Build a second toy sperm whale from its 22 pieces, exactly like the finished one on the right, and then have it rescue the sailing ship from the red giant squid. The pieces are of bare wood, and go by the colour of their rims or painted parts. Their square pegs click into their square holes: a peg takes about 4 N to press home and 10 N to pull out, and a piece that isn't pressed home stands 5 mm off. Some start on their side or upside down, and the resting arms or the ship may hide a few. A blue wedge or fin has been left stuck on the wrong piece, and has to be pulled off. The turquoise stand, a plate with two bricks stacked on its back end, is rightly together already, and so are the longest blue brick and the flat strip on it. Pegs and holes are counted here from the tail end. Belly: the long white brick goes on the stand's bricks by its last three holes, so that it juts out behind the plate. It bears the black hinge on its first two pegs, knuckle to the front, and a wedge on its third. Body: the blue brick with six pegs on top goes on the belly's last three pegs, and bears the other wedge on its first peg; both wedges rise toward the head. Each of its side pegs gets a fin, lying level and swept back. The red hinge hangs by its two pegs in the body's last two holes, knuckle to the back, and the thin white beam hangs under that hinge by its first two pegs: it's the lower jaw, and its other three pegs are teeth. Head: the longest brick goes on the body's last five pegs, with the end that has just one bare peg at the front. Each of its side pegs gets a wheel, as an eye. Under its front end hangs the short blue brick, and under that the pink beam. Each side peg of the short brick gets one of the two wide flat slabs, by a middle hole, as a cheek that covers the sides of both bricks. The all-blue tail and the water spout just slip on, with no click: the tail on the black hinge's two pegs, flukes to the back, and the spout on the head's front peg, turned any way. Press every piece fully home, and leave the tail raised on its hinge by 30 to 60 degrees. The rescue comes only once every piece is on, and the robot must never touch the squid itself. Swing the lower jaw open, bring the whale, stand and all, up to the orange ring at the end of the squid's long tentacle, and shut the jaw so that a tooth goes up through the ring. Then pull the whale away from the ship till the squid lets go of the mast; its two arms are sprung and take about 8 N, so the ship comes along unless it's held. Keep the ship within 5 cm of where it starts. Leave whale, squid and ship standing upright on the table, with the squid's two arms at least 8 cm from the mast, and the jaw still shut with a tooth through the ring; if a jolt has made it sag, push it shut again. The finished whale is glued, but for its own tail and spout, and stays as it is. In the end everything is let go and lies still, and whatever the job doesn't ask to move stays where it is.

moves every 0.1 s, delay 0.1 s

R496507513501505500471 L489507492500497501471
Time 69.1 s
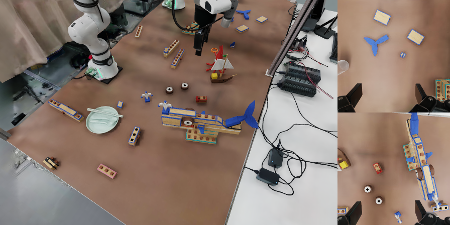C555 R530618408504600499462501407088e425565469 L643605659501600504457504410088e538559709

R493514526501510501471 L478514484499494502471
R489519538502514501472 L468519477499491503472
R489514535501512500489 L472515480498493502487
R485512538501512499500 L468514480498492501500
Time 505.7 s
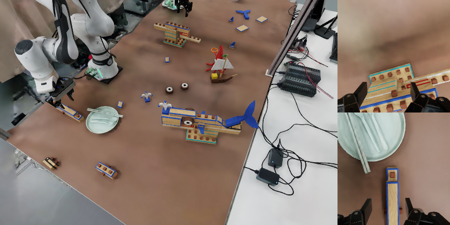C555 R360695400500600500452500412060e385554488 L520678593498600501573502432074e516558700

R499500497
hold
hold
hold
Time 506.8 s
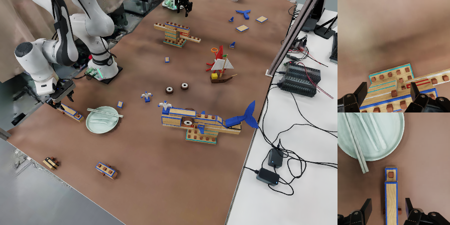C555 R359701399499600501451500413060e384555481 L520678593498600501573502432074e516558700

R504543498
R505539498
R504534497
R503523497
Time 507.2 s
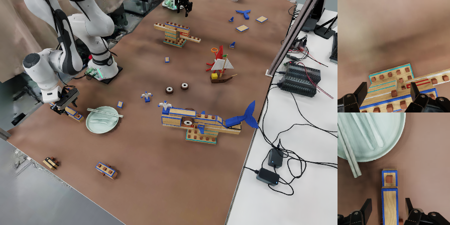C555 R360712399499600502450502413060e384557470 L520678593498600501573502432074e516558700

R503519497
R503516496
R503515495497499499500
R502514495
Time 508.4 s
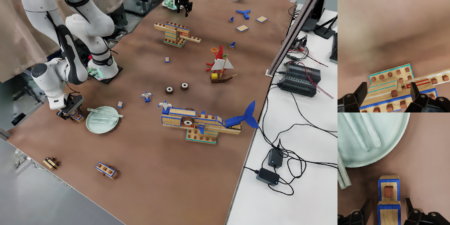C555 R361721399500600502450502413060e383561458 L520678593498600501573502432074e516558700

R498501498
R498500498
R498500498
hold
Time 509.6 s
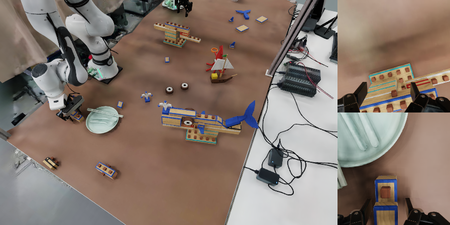C555 R360722398500600500451500413060e383561457 L520678593498600501573502432074e516558700

hold
hold
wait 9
R501498500500500500460
R501498500500500500460
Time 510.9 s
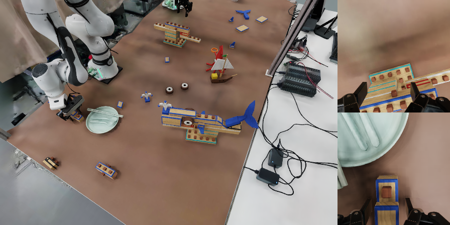C555 R360722398500600500451500413059e383561457 L520678593498600501573502432074e516558700

R501498500500500500460
R501499500500500500460
R501499501500500500468
R501499500500500500468
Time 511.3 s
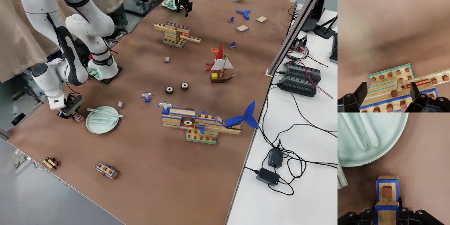C555 R360722398500600500451500413032e383561458 L520678593498600501573502432074e516558700

R501499500500500500468
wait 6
R500478499
R501456498
R510440488
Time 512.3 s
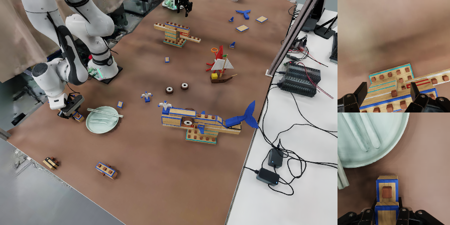C555 R361717398500600501452501413032e384559464 L520678593498600501573502432074e516558700

R517430478
R525431469
R528436463
R529442458
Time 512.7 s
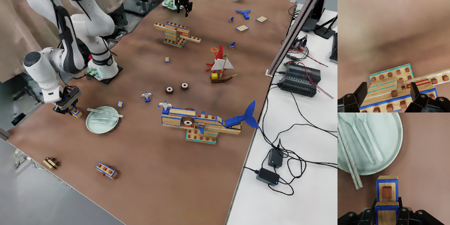C555 R369697391502600499451500413032e385555478 L520678593498600501573502432074e516558700

R529447456
R527462455
R526475455
R525486456502499502490
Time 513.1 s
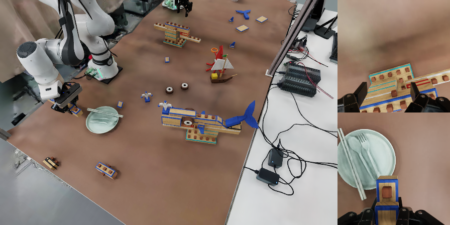C555 R378684381501600498452499413032e387555482 L520678593498600501573502432074e516558700

R525497455503499501490
R526505452503500501490
R528510449503500501490
R530513447503501500490
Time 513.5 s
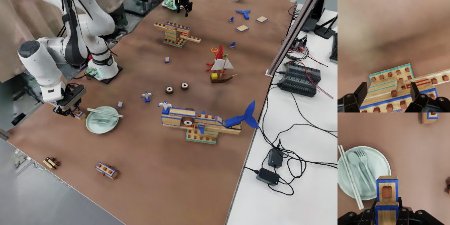C555 R387680372500600497453497412032e389555478 L520678593498600501573502432074e516558700

R532513446504500500490
R532512447504501499490
R533512446504501499490
R533512447503501499490
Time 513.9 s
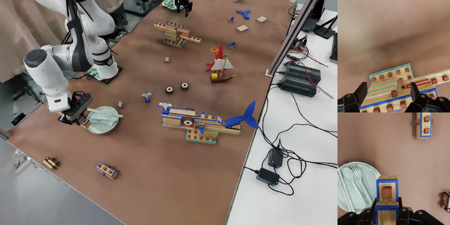C555 R397680359499600498454498411032e391558466 L520678593498600501573502432074e516558700

R534512447503501499490
R535514447503501499490
R535515447503501499490
R535516447503501499490
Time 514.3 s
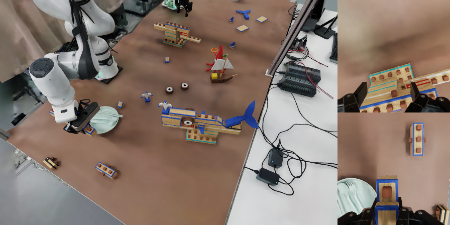C555 R406680350499600498454497411032e394561458 L520678593498600501573502432074e516558700

R533524449503501499490
R531532452503501499490
R528537455503501499490
R522535464503501499490
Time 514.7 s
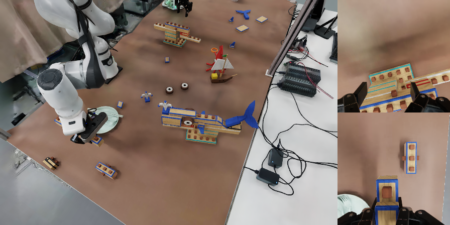C555 R415684338499600498455498411032e397566448 L520678593498600501573502432074e516558700

R516536471503501499490
R511535477503501499490
R508534481
R507532483
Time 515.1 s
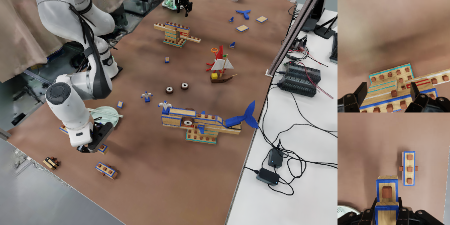C555 R418689335499600499455499411032e399570442 L520678593498600501573502432074e516558700

R507530484
R508528484
R508527484
R507527484
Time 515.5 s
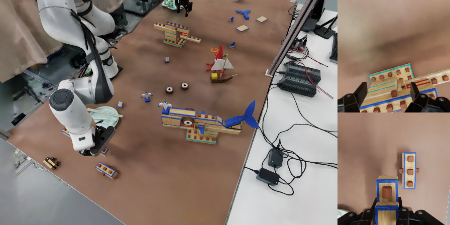C555 R419693334499600500455499411032e400572439 L520678593498600501573502432074e516558700

R507527485
R506526485
R506524486
R505521487
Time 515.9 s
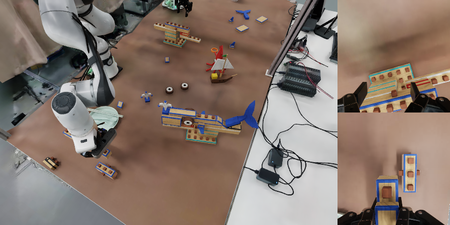C555 R419696333499600500455499411032e400574438 L520678593498600501573502432074e516558700

R505519487
R505517488
R505517488
R505517488
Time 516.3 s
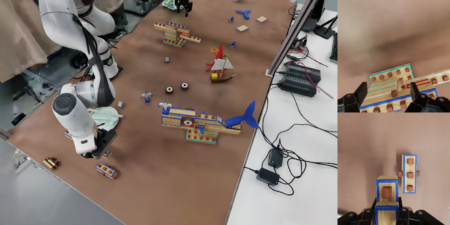C555 R419696332499600500455499411032e400575436 L520678593498600501573502432074e516558700

R504517490
R503516493
R501512496
R500505499
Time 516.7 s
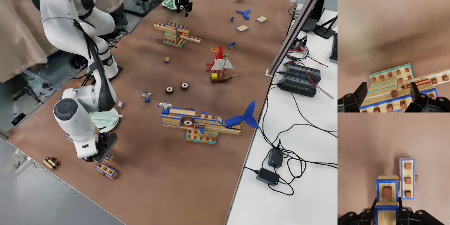C555 R421701330500600500454500411032e401577434 L520678593498600501573502432074e516558700

hold
R499495502
R499495503
R499496504
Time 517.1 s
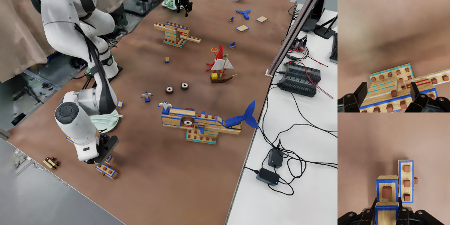C555 R421701329500600500454500411032e401578433 L520678593498600501573502432074e516558700

R499496505
R499496505
R499497505
R499497505
R498498505
R498500506
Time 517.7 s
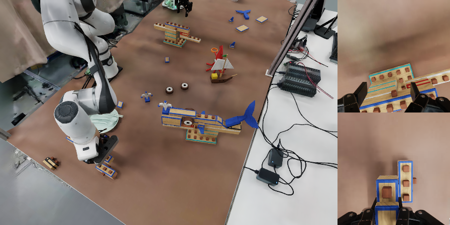C555 R421700329500600500454500411032e401578433 L520678593498600501573502432074e516558700

R499500505
R499501503
hold
hold
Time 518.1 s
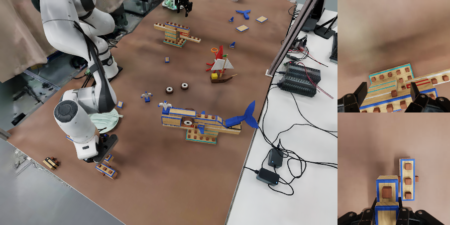C555 R420700330500600501454501411032e401577433 L520678593498600501573502432074e516558700

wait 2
R501502486
R502503476
R503504470
R503508466
R503513466
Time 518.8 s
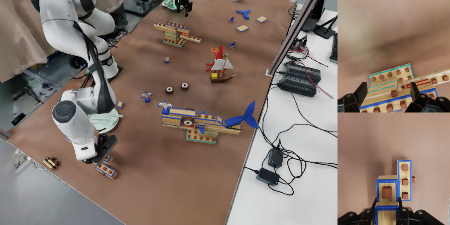C555 R421698327500600500453500412032e401579432 L520678593498600501573502432074e516558700

R503517468
R503517471
R503517477
R503517482
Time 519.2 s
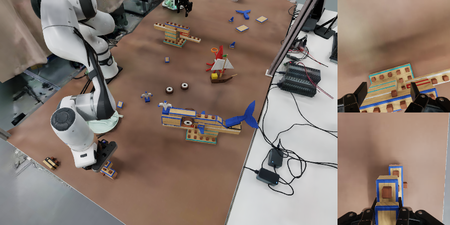C555 R421701321500600500453500412032e401583428 L520678593498600501573502432074e516558700

R503515486
R502515488
R502516489
R502515489
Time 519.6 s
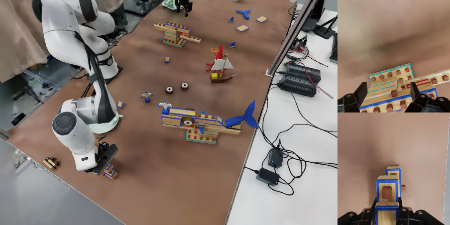C555 R421703321500600501453501412032e402585427 L520678593498600501573502432074e516558700

R502513488
R502511487
R502509487
R502509487
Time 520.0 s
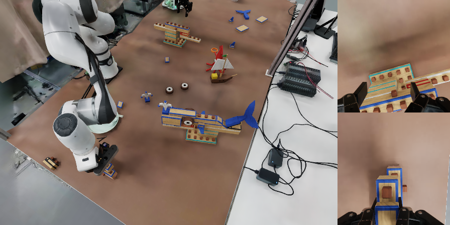C555 R421704321500600501453501412032e402586426 L520678593498600501573502432074e516558700

R502509487
R502508488
R502506490
R501503493
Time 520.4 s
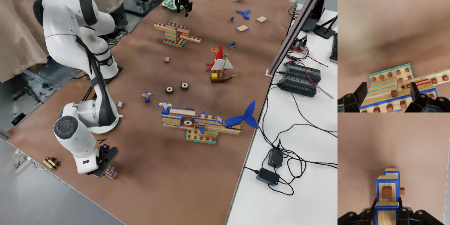C555 R422707319500600501453501412032e402587425 L520678593498600501573502432074e516558700

R501500497
R500498500
R500497502
R499497503
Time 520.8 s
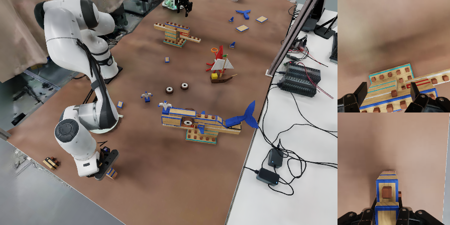C555 R422707317500600500454500411032e402589424 L520678593498600501573502432074e516558700

R499498503
R499498503
R499498503
R499498503
R499498503
R499498503
R499498503
R499498503
R499498503
R499499504
R499500504
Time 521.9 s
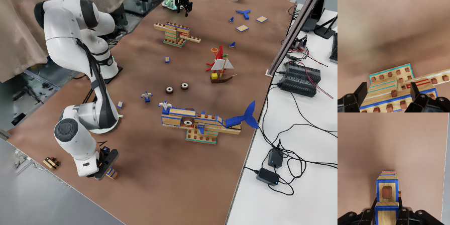C555 R422706317500600500454500411032e402588424 L520678593498600501573502432074e516558700

R500500503
hold
hold
hold
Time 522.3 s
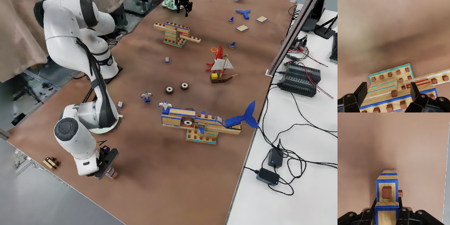C555 R422706318500600501454501411032e402588424 L520678593498600501573502432074e516558700

hold
R500503500501500501490
R500506500
R499509500501501501490
R500508499
R500507498
R500506497
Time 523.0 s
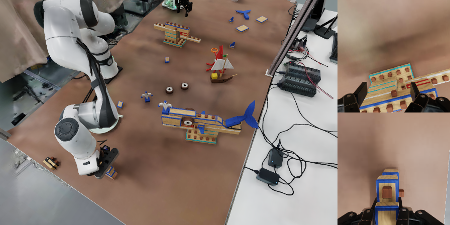C555 R421707319500600502454501411032e402588424 L520678593498600501573502432074e516558700

R500506497
R500506497
R500506497
R500505496
R500504496
R500504496
R500504496
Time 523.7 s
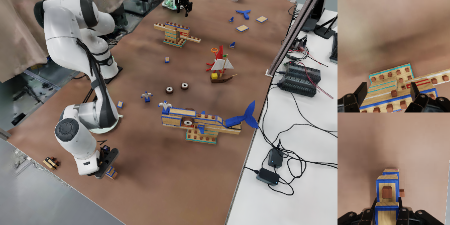C555 R421707319500600502453501412032e402588424 L520678593498600501573502432074e516558700

R500504496
R501504497
R501504498
R501504499
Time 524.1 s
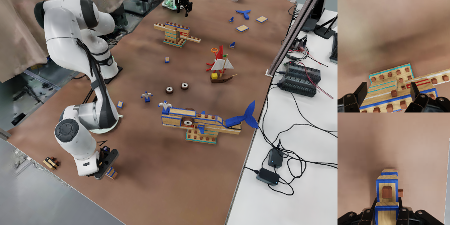C555 R421707318499600502453501412032e402589424 L520678593498600501573502432074e516558700

R501504499
R500504500
hold
hold
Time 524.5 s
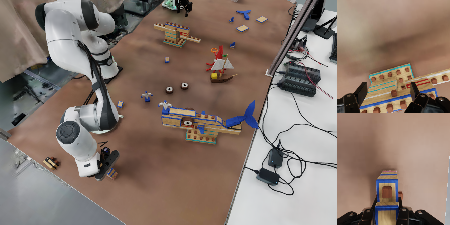C555 R421709318499600502453501412032e403590423 L520678593498600501573502432074e516558700

hold
R500502500
R500506500499501500490
R500509502
R499511503500501500490
R499514505
R499517506501500500490
R498520508
R498522510502500501490
R498525511
